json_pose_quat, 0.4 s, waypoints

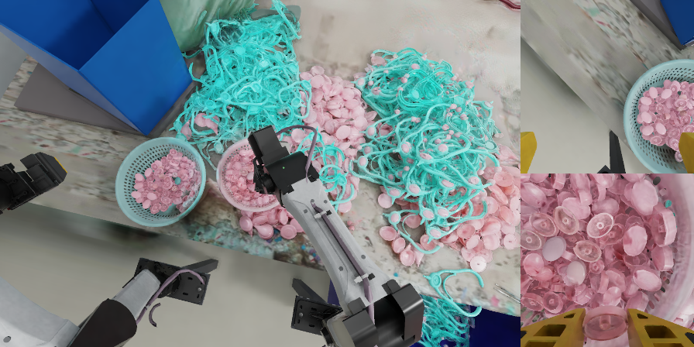R 315 10 121, 18 11 -98, 17 -98 -8, 25. L 160 450 310, 33 32 -89, 72 -69 1, 94. Camera 151 3 752, 27 6 -96, 22 -98 0
{"right": {"position": [0.315, 0.010, 0.121], "rotation": [0.047, -0.991, -0.080, -0.093], "gripper": 0.025}, "left": {"position": [0.160, 0.450, 0.310], "rotation": [0.087, -0.893, -0.382, -0.221], "gripper": 0.094}}

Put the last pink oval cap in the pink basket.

{"right": {"position": [0.319, 0.027, 0.089], "rotation": [0.047, -0.986, -0.134, -0.084], "gripper": 0.010}, "left": {"rotation": [0.087, -0.893, -0.382, -0.222]}}
